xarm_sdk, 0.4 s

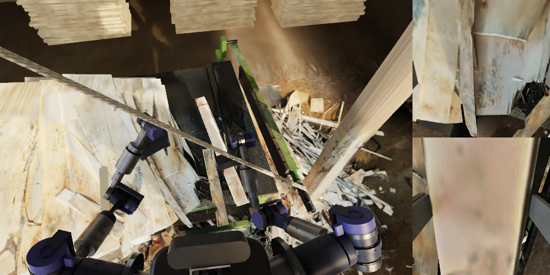R 510 -154 940, 7 -2 -100, 23 -97 3, 73. L 545 215 1072, 0 0 -100, 49 -87 0, 90. Camera -105 6 2148, 57 -4 -82, -9 -100 -2
right.set_servo_cartesian([509.9, -153.6, 940.2, 178.2, -3.5, 13.6])
right.set_gripper_position(690)
left.set_servo_cartesian([545.4, 215.4, 1071.7, -180.0, -0.1, 29.1])
left.set_gripper_position(850)

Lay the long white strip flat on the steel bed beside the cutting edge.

right.set_servo_cartesian([558.5, -285.9, 916.3, 175.5, -0.8, 3.0])
right.set_gripper_position(310)
left.set_servo_cartesian([545.5, 215.4, 1071.7, -180.0, -0.2, 29.1])
